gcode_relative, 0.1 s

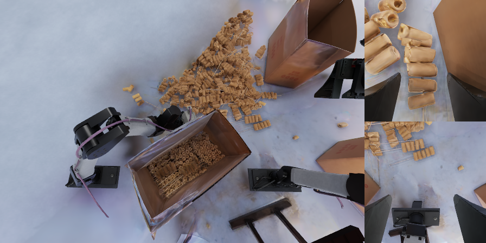R 274 -457 416, 46 2 -89, 0 -100 -2, 87. L 241 -7 33, 10 -74 -67, -93 -31 20, 64. Camera 53 6 830, 28 1 -96, 2 -100 -1

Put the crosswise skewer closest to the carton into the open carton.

T1 G91 G1 X0.0 Y0.0 Z0.0 A0.0 B0.0 C0.0 S87.0
T2 G91 G1 X0.7 Y-0.4 Z-2.1 A0.0 B0.0 C0.0 S64.0
